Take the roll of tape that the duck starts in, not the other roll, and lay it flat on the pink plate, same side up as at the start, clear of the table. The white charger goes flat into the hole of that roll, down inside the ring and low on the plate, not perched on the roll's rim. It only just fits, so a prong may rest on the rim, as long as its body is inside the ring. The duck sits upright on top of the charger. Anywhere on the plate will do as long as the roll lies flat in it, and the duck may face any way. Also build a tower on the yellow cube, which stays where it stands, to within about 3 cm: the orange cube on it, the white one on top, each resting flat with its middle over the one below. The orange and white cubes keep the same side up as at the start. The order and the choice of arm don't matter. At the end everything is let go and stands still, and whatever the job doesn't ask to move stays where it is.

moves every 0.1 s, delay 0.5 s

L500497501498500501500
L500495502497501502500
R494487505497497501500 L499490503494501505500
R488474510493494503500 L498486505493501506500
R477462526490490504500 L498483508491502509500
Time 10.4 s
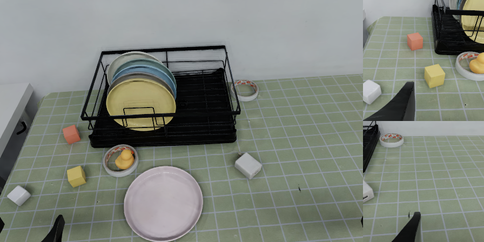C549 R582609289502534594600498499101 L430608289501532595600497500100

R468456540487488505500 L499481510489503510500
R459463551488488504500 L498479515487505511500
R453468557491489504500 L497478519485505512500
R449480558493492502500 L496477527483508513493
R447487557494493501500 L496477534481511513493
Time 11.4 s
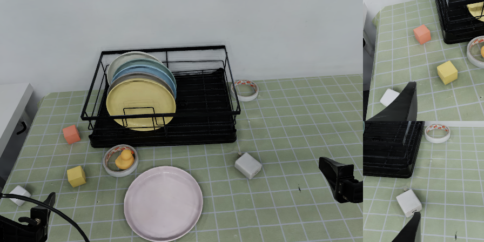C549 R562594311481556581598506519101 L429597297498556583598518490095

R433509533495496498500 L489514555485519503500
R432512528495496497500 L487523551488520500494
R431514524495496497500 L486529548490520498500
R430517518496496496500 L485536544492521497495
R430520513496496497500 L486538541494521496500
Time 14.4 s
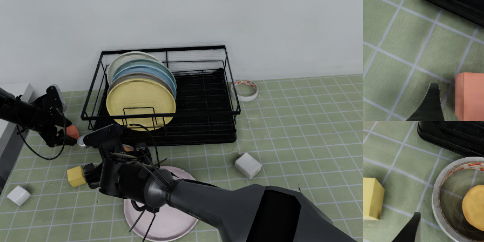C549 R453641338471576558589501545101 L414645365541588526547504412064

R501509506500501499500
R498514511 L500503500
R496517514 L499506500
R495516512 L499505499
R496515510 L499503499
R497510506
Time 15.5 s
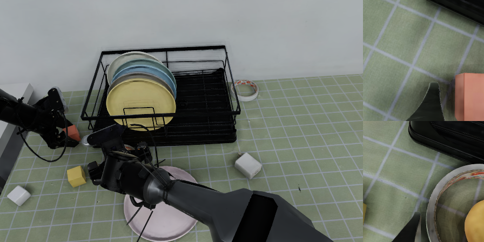C549 R452648344472576558590499544101 L414647365541588526547504412064

R511455492500500500460 L507458474500501500469
R510438487 L514456451500503501469
R516453466500502502490 L520472432499505501469
R524475448500503502490 L520487426500506501490
R529499435500504502490 L516499437501504501490
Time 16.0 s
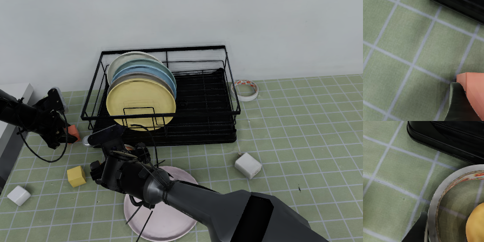C549 R453648344473577558590498544091 L414646365540588526547505412032

R530509433500503503490 L512504450502503501490
R534512441501503503490 L507504467
R538512448501504504490 L504504476502501500490
R535510462501503504490 L501501488
R530509472501502504490 L499498495
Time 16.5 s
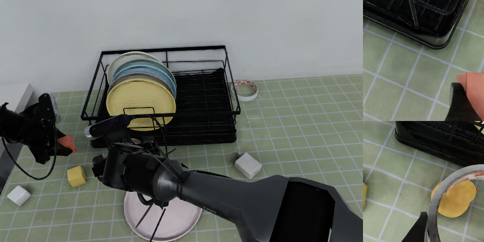C549 R464633331477578559592497540091 L422634339542588522542503409031

R522507482500501503490 L498497500
R516505487 L498497501
R508502492 L498497500
R503499494 L498497500
R500497495 L499498500
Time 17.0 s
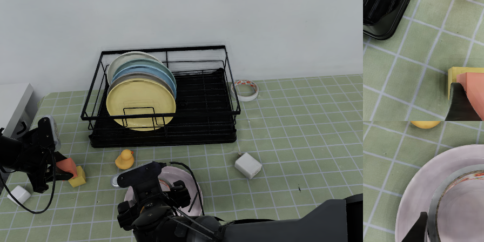C549 R478639312480577560594497535091 L425636329543588522540504408031

R499497495
R499498495
R499498496
R499498497
R499499498
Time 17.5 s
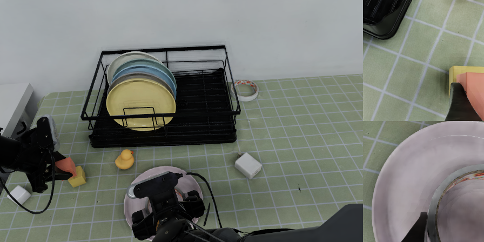C549 R484641309480577561594498534091 L425635329542588523540505409031

hold
hold
hold
hold
R499505506 L504504503
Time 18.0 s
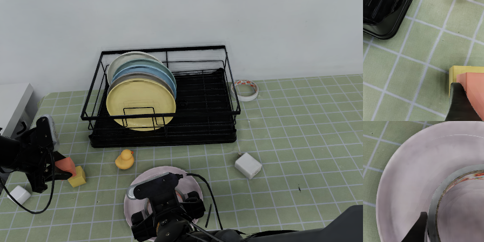C549 R484641308478577560594499535091 L425635329542588523540505409031

R498510513500501500490 L509508506
R496514518 L508509505
R495516521 L507511503
R496515516 L504509500498501500504
R497513510 L503508499
R498510506501501501504 L503506499498501500514
R498507505 L502506499499501500510
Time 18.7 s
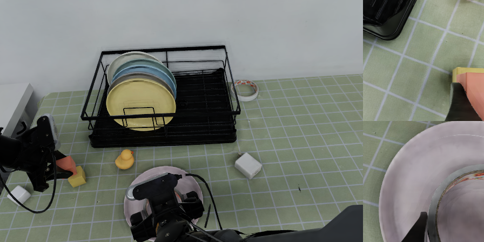C549 R483642309477577560593499536091 L425636330542588525541506409031

R499505504500501500514 L500490498499501500521
R501505503500501499507 L499474497498501500516
R501494501500500499507 L493462495498490500508
R502483499 L488456493498479501500
R509468504499500498500 L483464492497469501500
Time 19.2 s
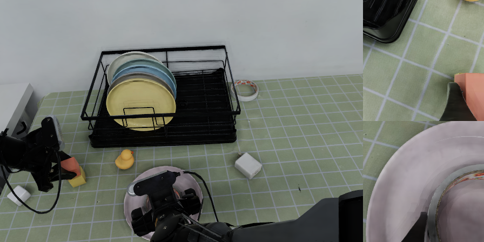C549 R482646313478576560594500535091 L426637331542588525541506409039

R516456511498499498500 L482474490496465500500
R524453519496497497500 L481483490495463500500
R531454527494496496500 L480486492496461501500
R539464529492494495495 L479490492496461502500
R543471528491492495495 L479492492496461502500
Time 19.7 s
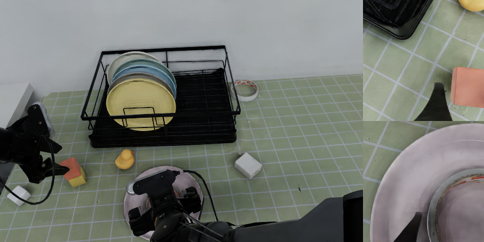C549 R482643313477576560593500536099 L424625330537588530553506416057

R548484524490490495492 L480496493496461501500
R551494521490489495495 L481499493497461500500
R553507517490489495492 L481504493497461500500
R554515514490489494494 L481508494498461500500
R554520512490489494491 L480512494498462500500
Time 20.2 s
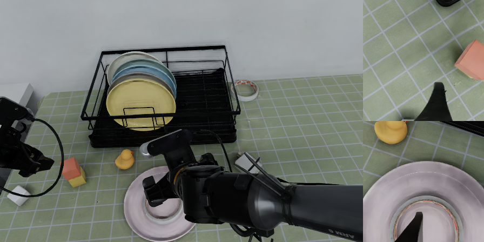C549 R493625321477581553591499541097 L416618326518590539589503454057

R553522511490489495494 L480515495498462499500
R551526511491489495492 L480521495498462499500
R550530511491490494494 L481527495498462498505
R535537510493492495492 L481530494498462498505
R520542509494494496494 L481531494498462498500
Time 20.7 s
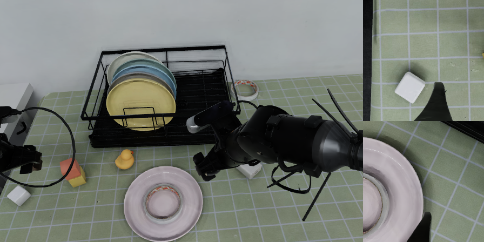C549 R516625329478590538585499552085 L409619322496593537600501508057

R505539507496497499495 L481534495499462498500
R497533508 L480536495499463498500
R495525507 L481538500500474499500
R496520507 L483538504500484499500
R497513505 L487532506500494500500
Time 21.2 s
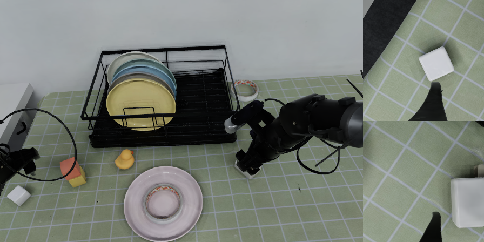C549 R535635334481595525578498563072 L401628318480595526580500560062

R497508504 L490526506
R498505503 L494515505
R498504503 L496508503
R498504503 L497504502
R498504503 L498503501
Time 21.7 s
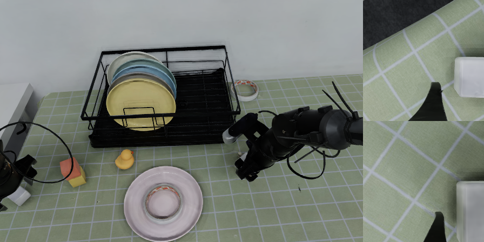C549 R535646335482596522576499565069 L395642317475596515550500586062

R499503503 L498503501
R499501503 L498503501
R499499503 L499503501
R500499502
hold
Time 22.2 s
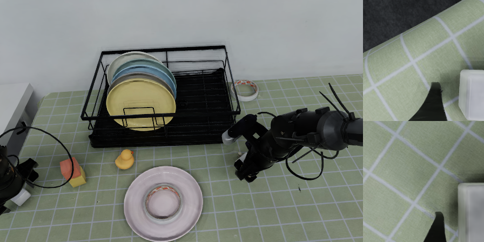C549 R535647335482596522576500565069 L393647318475596515549500587062

hold
hold
R501500503500499499500 L500500500500500500460
R501500506 L500499500500500500460
R501500505 L500486499500500500460
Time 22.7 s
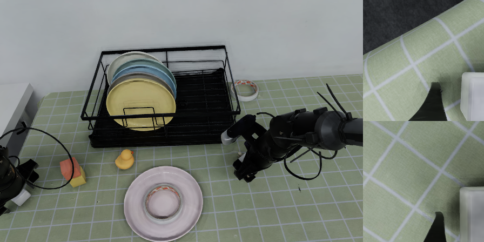C549 R534647336481596522576500565069 L393648318474596514550500587062

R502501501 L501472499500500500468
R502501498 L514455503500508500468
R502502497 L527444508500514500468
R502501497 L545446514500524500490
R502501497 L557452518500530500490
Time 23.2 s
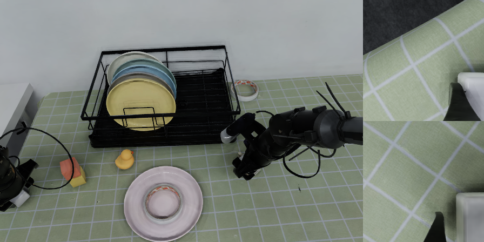C549 R534647338481595523576500565069 L392647318474595515550500587033

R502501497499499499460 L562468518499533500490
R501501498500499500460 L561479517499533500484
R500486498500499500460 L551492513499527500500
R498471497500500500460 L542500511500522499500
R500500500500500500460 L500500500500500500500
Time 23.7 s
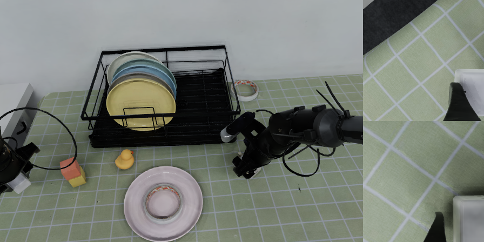C549 R534647338481595523576500565069 L401631321476595520564500577025

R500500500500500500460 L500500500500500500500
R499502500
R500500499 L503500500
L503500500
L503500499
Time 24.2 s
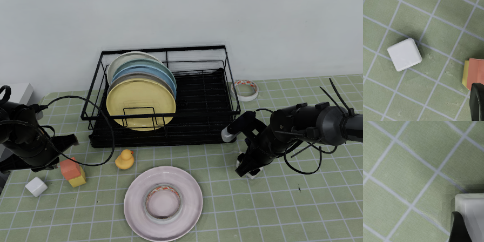C549 R535644337481596521575500566044 L422626327485595526589501546000

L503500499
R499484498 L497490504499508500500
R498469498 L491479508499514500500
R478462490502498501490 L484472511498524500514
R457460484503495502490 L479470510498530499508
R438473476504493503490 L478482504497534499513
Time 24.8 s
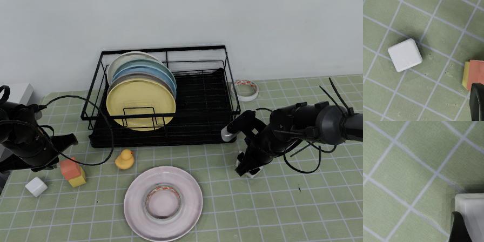C549 R534645337482596521575500566044 L420626327485595526587501549000

R430486471504492504490 L479496499496536499509
R428495470504492504490 L481515493495537500517
R427498472504492505490 L482526489495537500512
R428503474504492505490 L483534486496537500518
R430506475504493505490 L483540484496536500513
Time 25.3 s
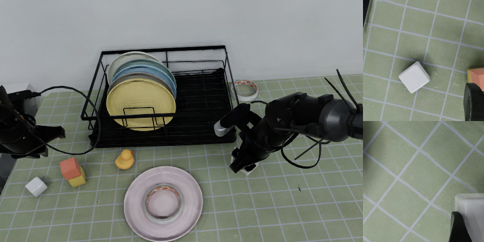C549 R527636333480596521573500569044 L415618330492596527597502523010

R441507480504494504490 L484544486497534500517
R451506484504496504490 L485546488498533501512
R463504489503497503490 L492542495500523500516
R471503493503498503490 L499537502501513500511
R481500497502499503490 L503528505501504499506
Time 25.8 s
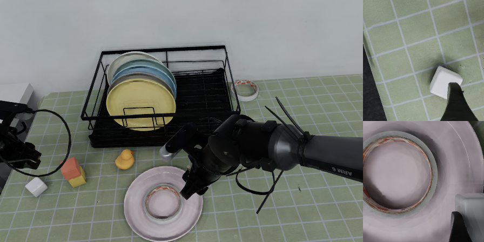C549 R499636320474594521563500577044 L406626327505598521596501471038

R488498499502499503490 L503521505
R492496501502500503490 L503512503
R493496501 L503505502
R494496501 L503502501
R494497501 L503501501
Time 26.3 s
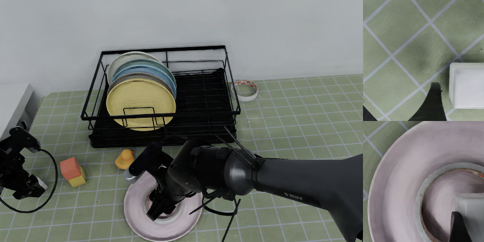C549 R483640314471593521559499581044 L402645323511598515579500439063

R495497500 L503501501
R496498500 L503500500
R498498500 L502500500
hold
hold
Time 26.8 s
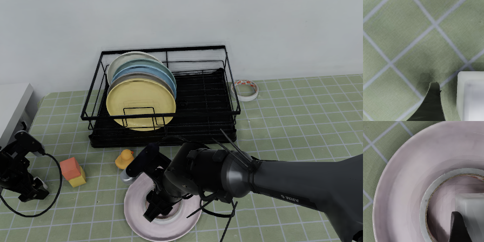C549 R482639314470593522559499581044 L402648324511598515579500439064

hold
hold
R499502499 L500500500500500500460
R499504497499500500490 L500500500500500500460
R499508497 L501485500500499500460
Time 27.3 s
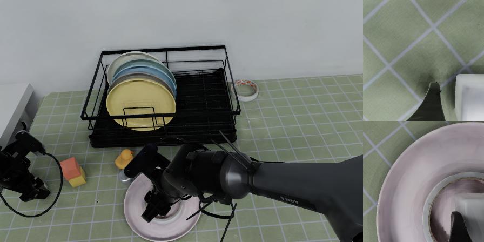C549 R481639314469592523559499581044 L403648324512598515580500439064

R500513497 L502470499500499500469
R503513496 L509451507500488500469
R506512494 L516439515500478500469
R509511493 L522445519500468500490
R509509493 L525456518500463499490
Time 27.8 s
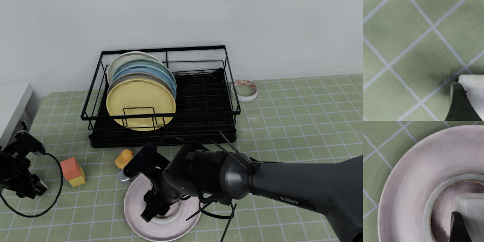C549 R481639314469592523559499581044 L403648324512598516580500440031

R508509494 L527472512500460499490
R506508495 L527482507500460499490
R505507496 L527491501501460500490
R505507496499499498490 L526496497501461500490
R505507496497499495490 L522501495501467500490
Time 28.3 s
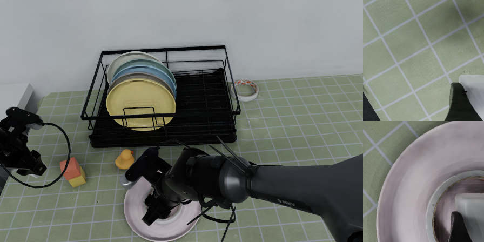C549 R481642313468592523559500581044 L409630329508598519592500461031

R505508496495499493490 L517502496502472501490
R505508496494500492504 L512501498502480501490
R505508496494500493500 L508499500503485501490
R505507496496500495514 L503497502503491501490
R505506496497499496507 L499496502503495501490
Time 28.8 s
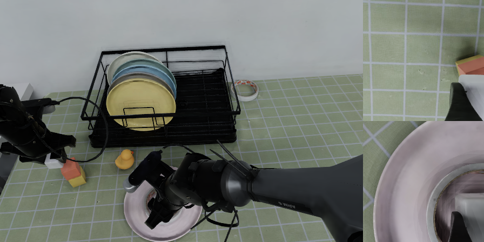C549 R482644312469592523559500581044 L423627330498598518598499518031

R506489496498500497500 L498495503502498501490
R507473496498500497500 L497495503
R531466493497504497500 L497494503
R553463491498508498500 L497494503
R573474487497512497500 L498495503
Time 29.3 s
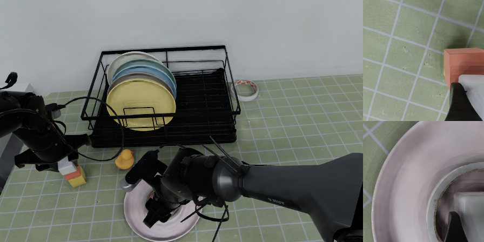C549 R482645312474595519559500581050 L427629328494598517593499537031

R584487486496515496500 L498496503
R586496485495515496500 L499497503
R585499485496514496500 L499498502
R571501488497512497500
R558503489498510498500
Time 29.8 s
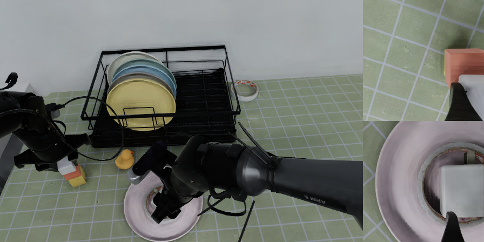C549 R491633310476595519562500579051 L427628328494598517593499538031

R541505492498507499500
R531506494499505499500
R518504496499503500500
R510503496
R505502497
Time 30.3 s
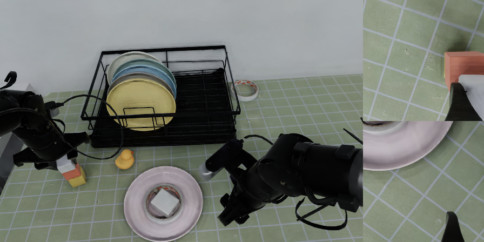C549 R524630305485597518576500565051 L427628329493598518593499538031

R504502497
R504502497
R504502497
R503502498
R501501499
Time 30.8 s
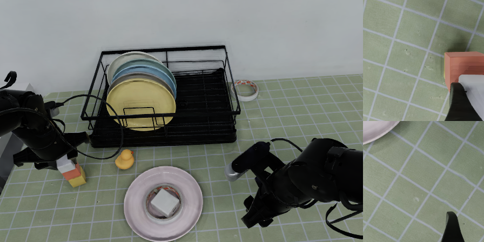C549 R533631303486597519579500561051 L427628329493598518593499538031

hold
hold
hold
L497503505501497501490
L493506509501494501490
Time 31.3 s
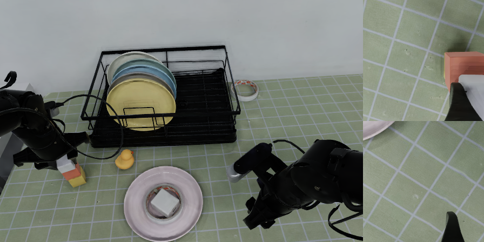C549 R534631303486597518580500561051 L427628329493598518593499538031

L493508508500494500490
L496510505500497500490
L498509502500498500504
L499508502
L499508500499499500514
L499507499499499500509
L501493496498500500521
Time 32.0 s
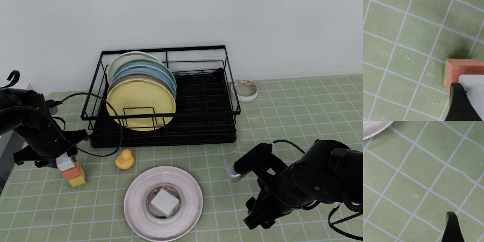C549 R534631303486597518580500560051 L425628331492598519591500541031

L502479494498500500516
L519466496503506502508
L535459500508512503500
L554479506513518504500
L563501510516521505500
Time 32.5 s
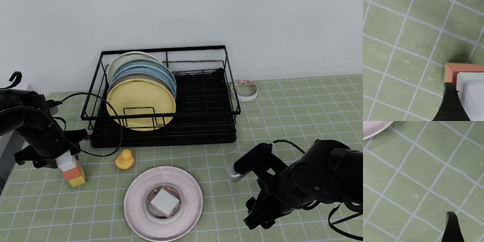C549 R534631303486597518580500560051 L425629332492598520591499542045

L560530511515520504510
L553548511514519503510
L537560513510513501508
L525565515506509500500
L513557514503505500500
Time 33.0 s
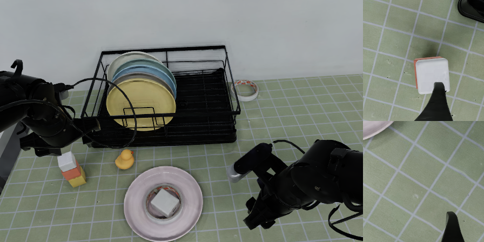C549 R534631303486597518580500560051 L437617333492595531596499528057

L506547512
L503535508
L501528506
L500518503
L500510501
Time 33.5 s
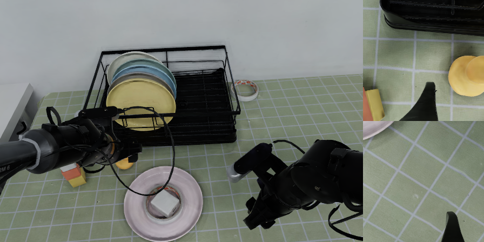C549 R534631303486597518580500560051 L454636339496588548600501508070

L500505500
L500504500
L499505499
L499505499
L499504499
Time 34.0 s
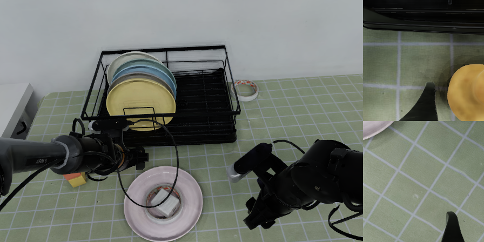C549 R534631303486597518580500560051 L455647342497587549600501505070

L500503499
hold
hold
hold
hold
L499500500499499500460
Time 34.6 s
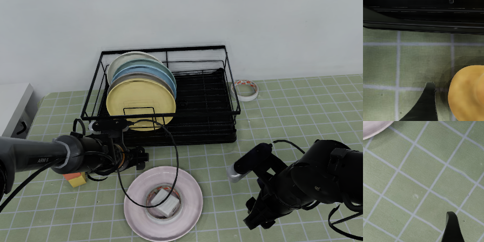C549 R534631303486597518580500560051 L455648342497587549600501505070

L499500501499498500460
L500485500499499500460
L502469499500500500462
L515461482500502500462
L527458466500503501462
L540472450499505501490
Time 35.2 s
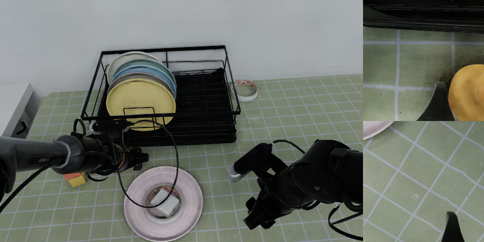C549 R534631303486597518580500560051 L455648342497588548600500506047

L545487440498507502490
L545499437498506501490
L543502439499505501490
L535504451500504501490
L526505461501503502490
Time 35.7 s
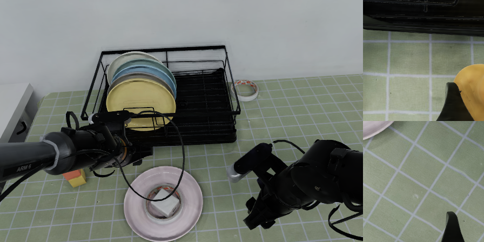C549 R534631303486597518580500560051 L461636337499587549600499504039

L516504472
L510504479
L502504487
L497503493
L494503496500500503490
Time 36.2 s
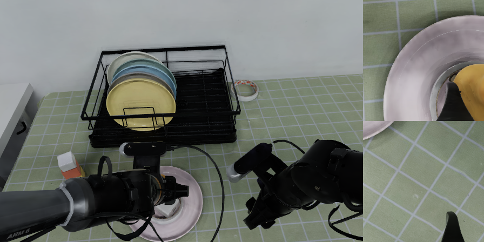C549 R534631303486597518580500560051 L481636314505588547600498494039

L493503497499500503490
L494503498500500503490
L494502498500500503490
L495502498
L497501499
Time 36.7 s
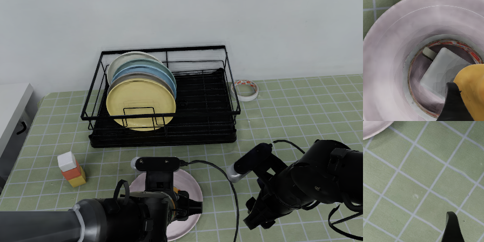C549 R534631303486597518580500560051 L487636308506587548600497493038

hold
hold
hold
hold
L497504506
L495509513
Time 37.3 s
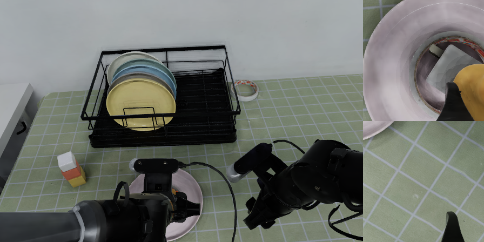C549 R534631303486597518580500560051 L485637308504588548600499493038

L496509512
L499508508
L502505503499500498504
L503503501
L503502501499500497516
L504501501500500497516
L503484499500500497521
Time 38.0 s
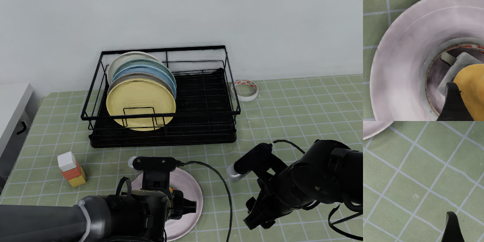C549 R534631303486597518580500560051 L483639311501588548600502493038

L502466497500500498513
L505447486495502498506
L508434476491503499500
L500450474485506499500
L489471477481507500500
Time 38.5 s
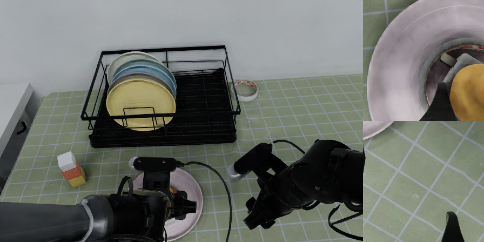C549 R534631303486597518580500560051 L483640311502588548600502492056

L482490488482506501500
L481496497486505500500
L490496501493503498500
L498495502498501497500
L503493503501500497500
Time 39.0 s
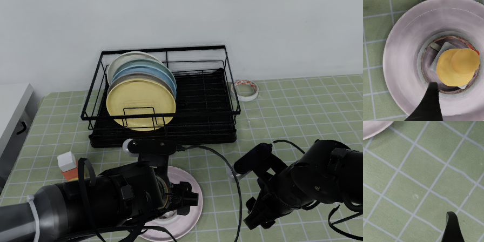C549 R534631303486597518580500560051 L483622304503592538599501488066

L504493503501499497500
L504493503501499497500
L504493503501499496500
L504494503501499497500
L503496502
